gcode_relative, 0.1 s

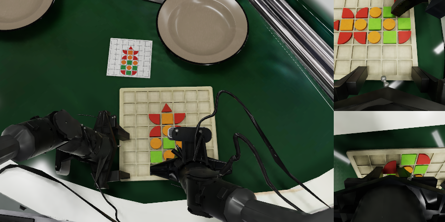R 214 -62 29, 43 7 -90, -14 99 1, 24. L 208 77 21, 11 -50 -86, -98 -17 -3, 76. Camera -7 -1 865, 37 0 -93, 12 -99 5

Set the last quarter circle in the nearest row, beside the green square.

T1 G91 G1 X-0.4 Y-0.5 Z-2.9 A-0.5 B0.2 C-0.2 S11.6
T2 G91 G1 X0.6 Y-0.2 Z0.0 A-0.3 B0.3 C0.0 S75.7
